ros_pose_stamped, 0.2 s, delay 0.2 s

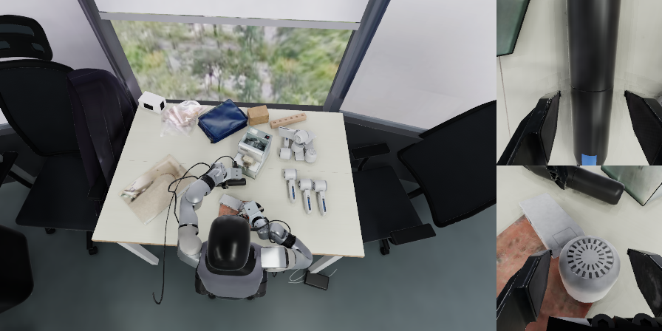R 245 -40 64, 73 40 -55, 53 -84 9, 66. L 377 65 29, 14 -14 -98, -99 -12 -12, 52. Camera -177 -44 1176, 49 1 -87, 6 -100 2
right_pose: {position: {x: 0.2450, y: -0.0401, z: 0.0644}, orientation: {x: -0.840, y: -0.263, z: -0.465, w: 0.095}}
right_gripper: {position: 0.0655}
left_pose: {position: {x: 0.3766, y: 0.0652, z: 0.0286}, orientation: {x: 0.742, y: -0.664, z: 0.098, w: 0.004}}
left_gripper: {position: 0.0524}

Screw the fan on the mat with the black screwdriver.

right_pose: {position: {x: 0.2482, y: -0.0383, z: 0.0500}, orientation: {x: -0.842, y: -0.267, z: -0.460, w: 0.089}}
left_pose: {position: {x: 0.3784, y: 0.0689, z: 0.0169}, orientation: {x: 0.742, y: -0.663, z: 0.094, w: 0.000}}
left_gripper: {position: 0.0518}
